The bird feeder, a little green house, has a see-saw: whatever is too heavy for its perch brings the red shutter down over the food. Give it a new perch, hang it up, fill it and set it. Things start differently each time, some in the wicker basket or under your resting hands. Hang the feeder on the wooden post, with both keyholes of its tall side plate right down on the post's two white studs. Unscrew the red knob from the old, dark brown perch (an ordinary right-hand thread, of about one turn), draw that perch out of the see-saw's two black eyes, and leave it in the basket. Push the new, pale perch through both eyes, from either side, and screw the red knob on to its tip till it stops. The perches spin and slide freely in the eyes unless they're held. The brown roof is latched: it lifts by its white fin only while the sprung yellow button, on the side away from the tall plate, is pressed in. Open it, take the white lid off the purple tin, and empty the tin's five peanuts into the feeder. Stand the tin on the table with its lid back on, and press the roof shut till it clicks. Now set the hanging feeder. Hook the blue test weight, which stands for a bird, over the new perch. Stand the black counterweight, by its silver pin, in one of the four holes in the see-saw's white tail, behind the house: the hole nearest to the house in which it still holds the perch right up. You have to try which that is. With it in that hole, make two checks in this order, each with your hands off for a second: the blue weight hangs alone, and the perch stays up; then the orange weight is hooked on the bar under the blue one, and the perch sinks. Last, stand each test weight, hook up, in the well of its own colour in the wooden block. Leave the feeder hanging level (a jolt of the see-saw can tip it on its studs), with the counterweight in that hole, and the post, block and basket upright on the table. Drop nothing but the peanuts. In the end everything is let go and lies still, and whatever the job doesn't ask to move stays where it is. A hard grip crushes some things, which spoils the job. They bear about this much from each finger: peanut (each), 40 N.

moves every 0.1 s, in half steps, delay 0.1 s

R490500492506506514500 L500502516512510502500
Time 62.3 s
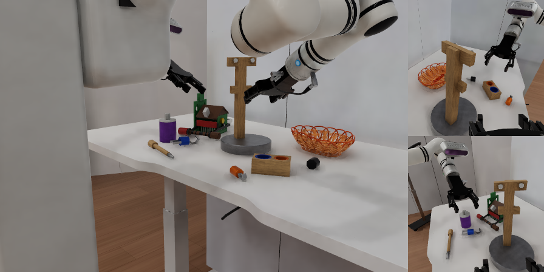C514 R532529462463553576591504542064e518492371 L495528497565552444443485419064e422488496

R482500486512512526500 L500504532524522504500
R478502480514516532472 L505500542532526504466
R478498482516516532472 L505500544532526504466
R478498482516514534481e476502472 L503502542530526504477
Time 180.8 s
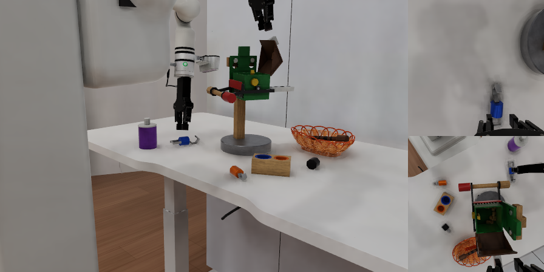C514 R540489492524596515468493595026e531407427 L485557511496598479544482412034e443451517

R512504496494500494500e496514510
R512504496496500496500
R512504496496500496500
R510502498
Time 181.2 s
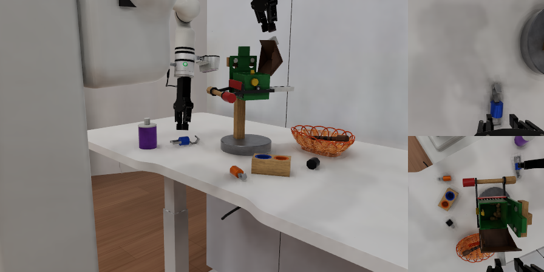C514 R542490491527595513468496595026e530409429 L485557511496598479544482412034e443451517

R504502498
hold
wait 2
R510528502498498498500
R518558504
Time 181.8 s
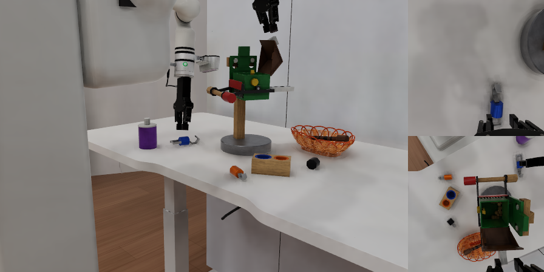C514 R543491491528595512468497595026e530410429 L485557511496598479544482412034e443451517

R516554502
R494522496500500498500
R474500492
R464498488500500496500
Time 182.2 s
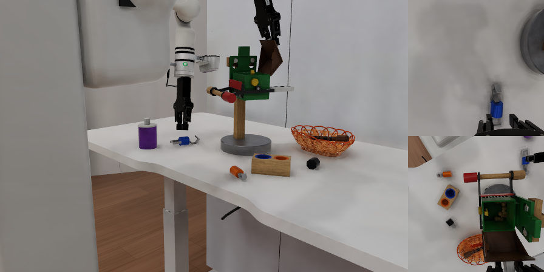C514 R543498491529595512467499594026e530413430 L485557511496598479544482412034e443451517

R464500488
R462506488500498496500e500500500
R466508488e502504500
R464516488502498498500
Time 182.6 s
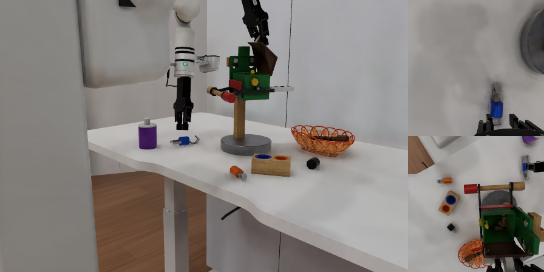C514 R536499489531594512468499595026e529411431 L485557511496598479544482412034e443451517

R468520486
R470524490500498498500
R474526492500498496500
R478528492
